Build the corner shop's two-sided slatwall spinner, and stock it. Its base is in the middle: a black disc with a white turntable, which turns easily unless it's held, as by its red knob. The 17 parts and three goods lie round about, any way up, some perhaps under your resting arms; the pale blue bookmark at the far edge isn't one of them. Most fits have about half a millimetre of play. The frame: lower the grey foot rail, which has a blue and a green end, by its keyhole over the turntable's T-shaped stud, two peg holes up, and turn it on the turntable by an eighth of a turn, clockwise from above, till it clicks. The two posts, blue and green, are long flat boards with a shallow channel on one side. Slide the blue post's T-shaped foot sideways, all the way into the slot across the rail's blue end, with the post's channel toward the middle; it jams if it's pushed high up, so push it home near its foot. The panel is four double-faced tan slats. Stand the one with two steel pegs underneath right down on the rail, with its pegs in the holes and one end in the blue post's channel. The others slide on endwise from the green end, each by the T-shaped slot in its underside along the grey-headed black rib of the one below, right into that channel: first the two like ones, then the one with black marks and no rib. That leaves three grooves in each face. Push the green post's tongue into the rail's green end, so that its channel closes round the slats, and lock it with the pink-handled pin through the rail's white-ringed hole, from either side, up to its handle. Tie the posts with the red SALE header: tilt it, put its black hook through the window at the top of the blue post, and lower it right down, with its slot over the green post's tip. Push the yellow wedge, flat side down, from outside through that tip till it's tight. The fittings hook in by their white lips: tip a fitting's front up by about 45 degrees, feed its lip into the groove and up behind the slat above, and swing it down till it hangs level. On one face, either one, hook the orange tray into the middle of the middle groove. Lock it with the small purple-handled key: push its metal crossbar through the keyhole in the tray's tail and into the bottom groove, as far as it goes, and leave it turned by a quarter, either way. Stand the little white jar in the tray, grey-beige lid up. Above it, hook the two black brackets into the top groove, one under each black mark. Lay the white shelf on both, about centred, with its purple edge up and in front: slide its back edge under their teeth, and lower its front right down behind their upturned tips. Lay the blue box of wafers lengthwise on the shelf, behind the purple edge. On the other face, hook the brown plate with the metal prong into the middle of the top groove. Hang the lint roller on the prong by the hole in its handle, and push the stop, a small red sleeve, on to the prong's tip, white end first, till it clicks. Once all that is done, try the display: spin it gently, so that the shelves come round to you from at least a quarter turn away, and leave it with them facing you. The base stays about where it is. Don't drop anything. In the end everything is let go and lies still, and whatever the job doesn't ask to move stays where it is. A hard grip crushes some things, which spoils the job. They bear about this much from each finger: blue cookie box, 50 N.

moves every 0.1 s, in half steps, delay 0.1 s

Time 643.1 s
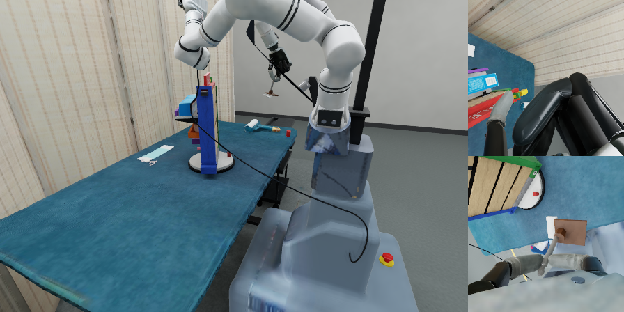C524 R543532539468586462566550556006e561450508 L460476495475541588521414546088e505471397

R471476451497522512499
R462478447496524515499
R468482453494518513499
R465490454493518512499
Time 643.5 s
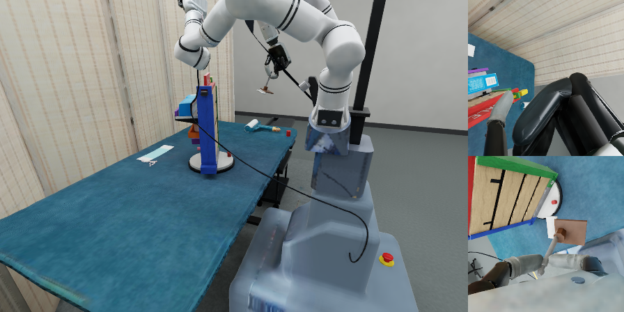C524 R537527528454582466569557544006e564448506 L460476495475541588521414546088e505471397

R456496451491522516499
R464498458492516514499
R461504464492516514499
R450512459489520515499
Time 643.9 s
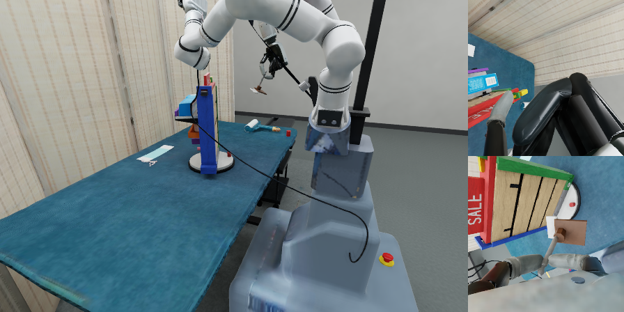C524 R529526520441575470569566531006e566447505 L460476495475541588521414546088e505471397

R457512464490516513499
R457520468488514512499
R449528467487518514499
R453528469488516512499
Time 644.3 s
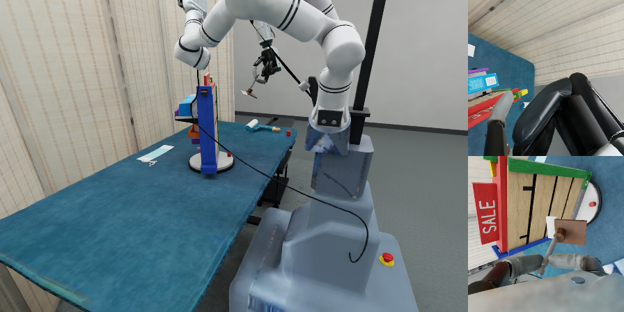C524 R519529513430566472564575517006e565447504 L460476495475541588521414546088e505471397

R453530473486514512499
R448538475486516513499
R449542478486516513499
R454536480487512510499
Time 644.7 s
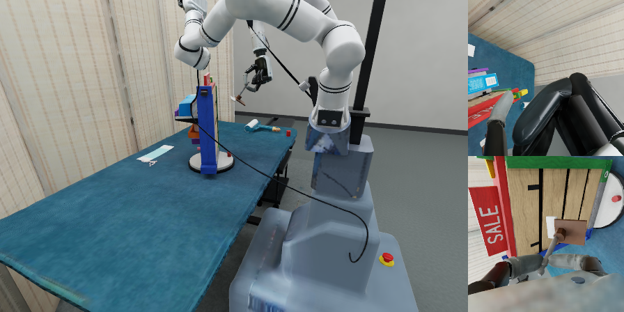C524 R509536507421556475558582502006e563449505 L460476495475541588521414546088e505471397

R462530488489510506499
R467526490491508505499
R475522493494506504499
R481516494497504503499
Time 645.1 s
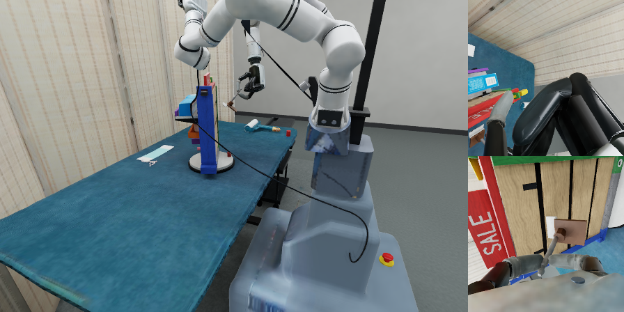C524 R501541504417551476554584493006e559452507 L460476495475541588521414546088e505471397

R481510498
R483506499
R485506500
R486506498
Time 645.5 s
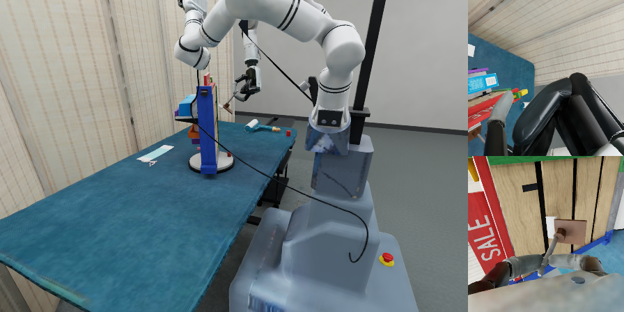C524 R498543504416549476552585492006e557454508 L460476495475541588521414546088e505471397

R486506498
R487504499
R492504499
R496504498
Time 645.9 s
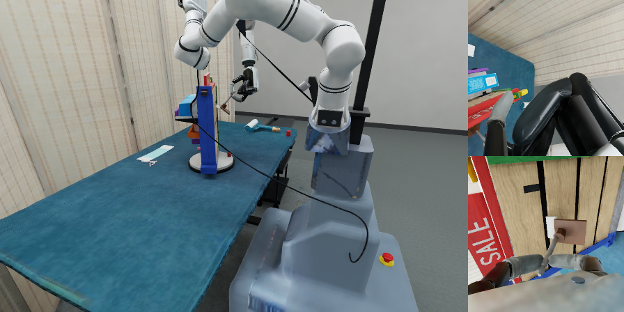C524 R495543504416549476552585492006e555456509 L460476495475541588521414546088e505471397

hold
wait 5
R503498499498498499499
R505498498495496496499
hold
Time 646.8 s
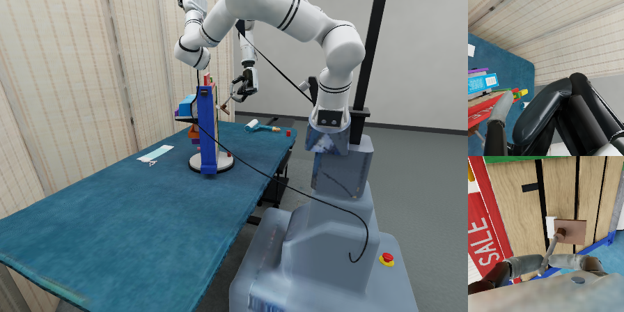C524 R495543504417550475553584491006e554457509 L460476495475541588521414546088e505471397

hold
hold
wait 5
R493500501
R485500500
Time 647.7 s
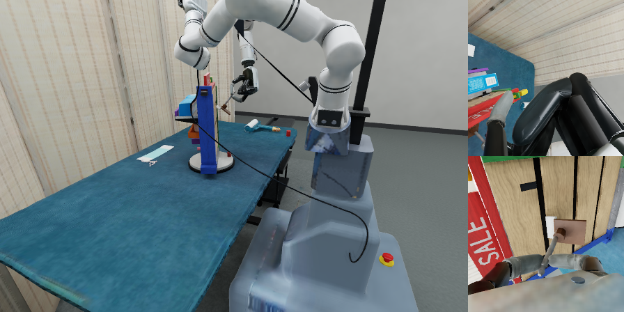C524 R495543504418551474554583490006e554458510 L460476495475541588521414546088e505471397

R483498499
R484494497
R484492497
R486490498
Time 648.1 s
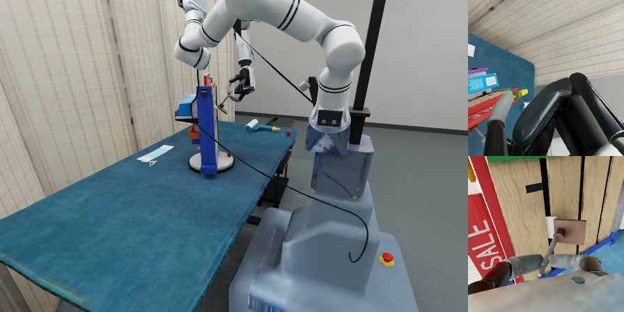C524 R492543504418551474554583491006e552460511 L460476495475541588521414546088e505471397

R489494500498502504499
R494500499498502510499
R499502497498500514499
R503504499499500517499
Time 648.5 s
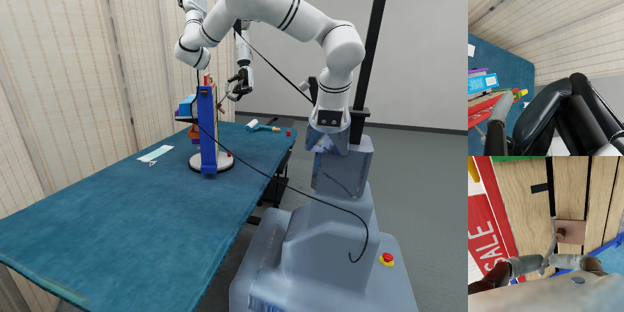C524 R490543504416547474551586490006e553459512 L460476495475541588521414546088e505471397

R504506500498502519499
R504506500498502519499
R504506500498502519499
R504506500498502519499
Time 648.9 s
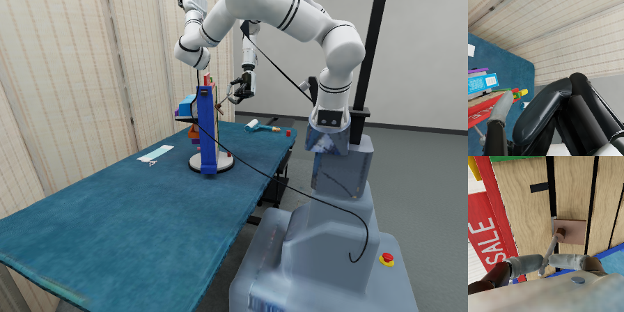C524 R491544504410535473539592490006e557454511 L460476495475541588521414546088e505471397

R503502499500502511499
hold
R496496498
hold
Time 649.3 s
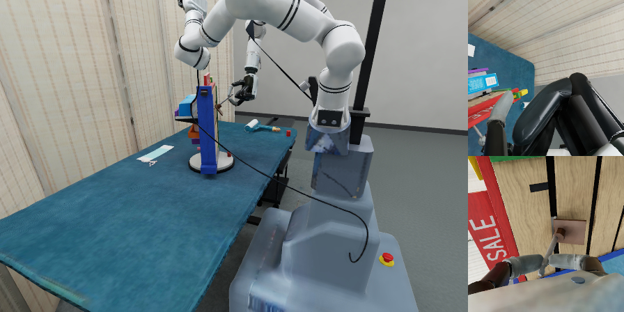C524 R492545504408530474533594490006e560451511 L460476495475541588521414546088e505471397

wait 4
R502506501500500511499
R504512500499500522499
R508516501499502523499
R508516501500504524499
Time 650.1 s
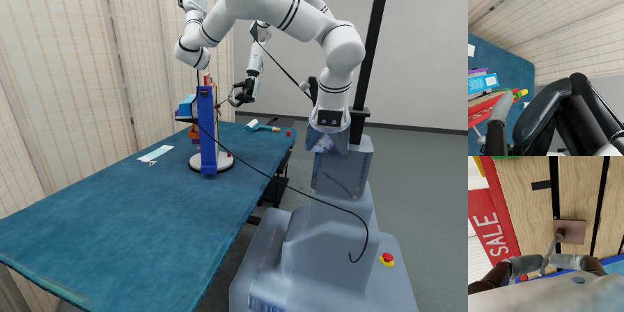C524 R492546503406519472523597490006e562450514 L460476495475541588521414546088e505471397

R507518503499504523499
R506518502499504523499
R505520504499506523499
R507520503497506523499
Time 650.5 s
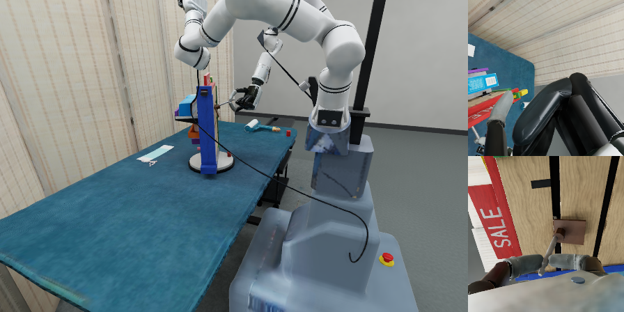C524 R493550503404501471503600491006e563450525 L460476495475541588521414546088e505471397

R506518502495506522499
R503518503493506521499
R501516503492508518499
R501516503495506517499
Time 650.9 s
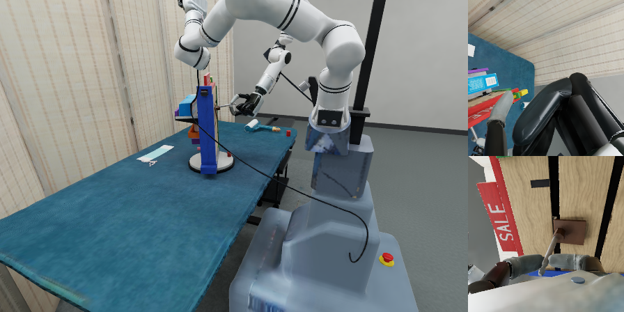C524 R494553503405483472486599491006e560457536 L460476495475541588521414546088e505471397

R502516501497502516499
R502514501498502514499
R502514501498502514499
R502516501499502513499
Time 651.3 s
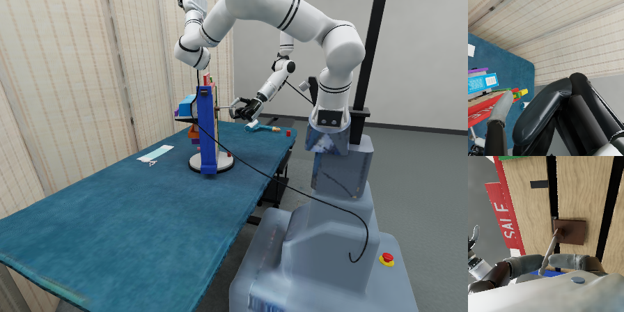C524 R494555503408471473473596490006e553466536 L460476495475541588521414546088e505471397

R502510501499502506499
R500506500
R499504502
R501504503
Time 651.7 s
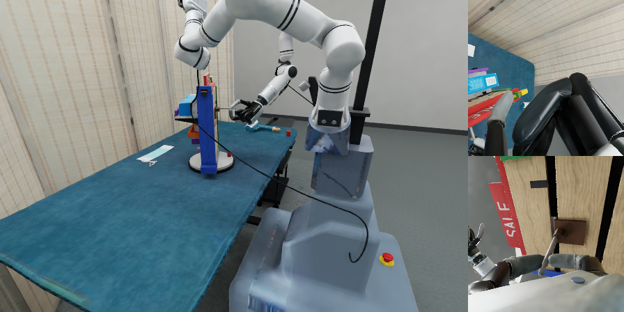C524 R494556503409467474469594489006e550472537 L460476495475541588521414546088e505471397

R501504503
R502504501
R502504501
R501504503
R501504503
R502504501
R502504501
R501504503
R501504503
R500502500500500500524
R500500500500500500524
R500500500500500500514
R501500498500500500505
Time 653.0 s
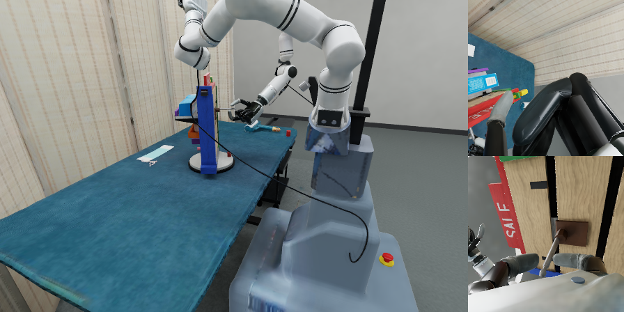C524 R494556503409467474469594489018e550472537 L460476495475541588521414546088e505471397

hold
hold
hold
R528510506
R554520512
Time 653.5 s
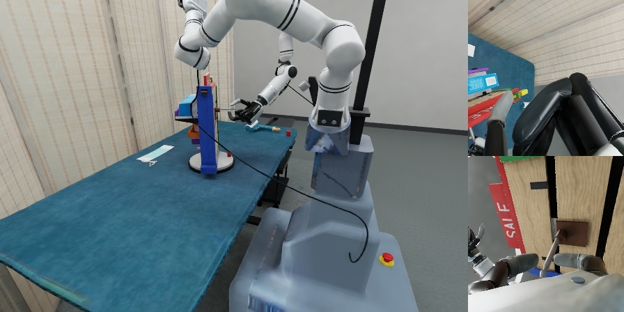C524 R495556503409466474468594489018e551472537 L460476495475541588521414546088e505471397

R555526528505500493500
R543518536511498494500
R524510552525494493500
R513510560533494488500
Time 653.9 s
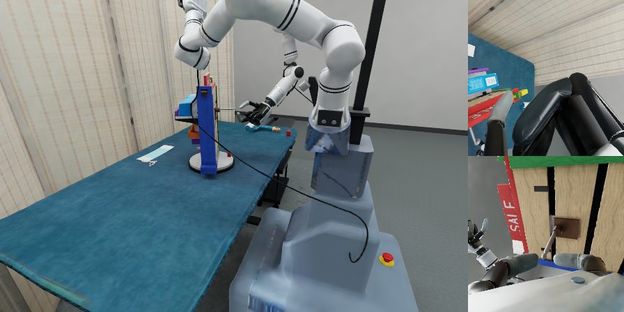C524 R504560509409471470471596495018e552473541 L460476495475541588521414546088e505471397

R508506562538492488500
R511508559536492487500
R512510562536494487505
R512512562537494485505
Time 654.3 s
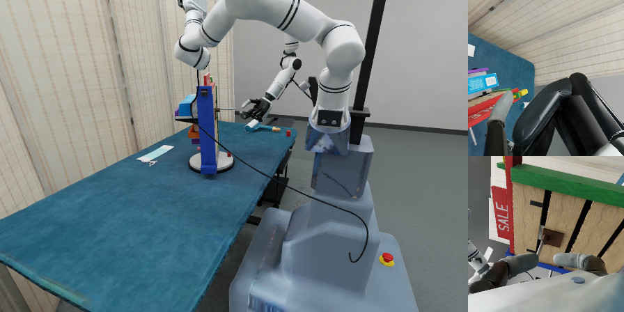C524 R507562521409488460479596518019e557462537 L460476495475541588521414546088e505471397

R514514565537494485506
R515514565537494485506
R518516569536496483507
R518518569536498483506
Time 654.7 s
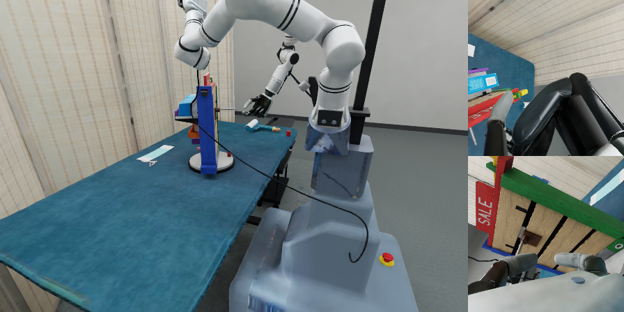C524 R510566534411510455489590542021e558457531 L460476495475541588521414546088e505471397

R518518569533498484507
R522522566531498483506
R515514546521500487505
R516514544521500487506
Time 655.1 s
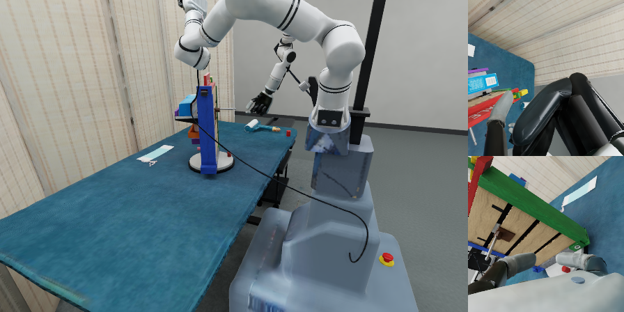C524 R514569547414529458497579561025e556456524 L460476495475541588521414546088e505471397

R519518556526500485506
R517516551521500487505
R516516548519500486506
R520522559522500484506
